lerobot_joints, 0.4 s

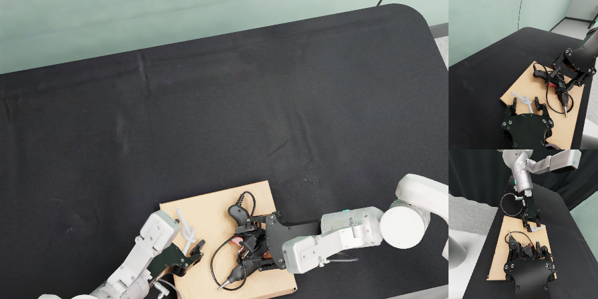R joints 48 59 -78 -106 23 -5 29, 355 -39 94, 16 85 -50, 93 4 36, 46. L joints -7 45 36 -114 -30 34 -11, 397 64 60, 52 -63 -58, -77 -64 0, 51. Camera 173 42 976, 37 -8 -92, -21 -98 0
{"right_j1.pos": 48.3, "right_j2.pos": 59.4, "right_j3.pos": -78.1, "right_j4.pos": -105.7, "right_j5.pos": 23.3, "right_j6.pos": -5.3, "right_j7.pos": 29.5, "right_grip.pos": 66, "left_j1.pos": -7.1, "left_j2.pos": 45.3, "left_j3.pos": 35.8, "left_j4.pos": -113.8, "left_j5.pos": -30.1, "left_j6.pos": 34.1, "left_j7.pos": -11.3, "left_grip.pos": 72}

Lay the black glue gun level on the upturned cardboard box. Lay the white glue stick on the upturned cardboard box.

{"right_j1.pos": 49.2, "right_j2.pos": 64.4, "right_j3.pos": -76.8, "right_j4.pos": -108.0, "right_j5.pos": 25.4, "right_j6.pos": -7.0, "right_j7.pos": 31.7, "right_grip.pos": 67, "left_j1.pos": -4.3, "left_j2.pos": 50.0, "left_j3.pos": 31.9, "left_j4.pos": -118.1, "left_j5.pos": -33.3, "left_j6.pos": 34.5, "left_j7.pos": -11.7, "left_grip.pos": 73}
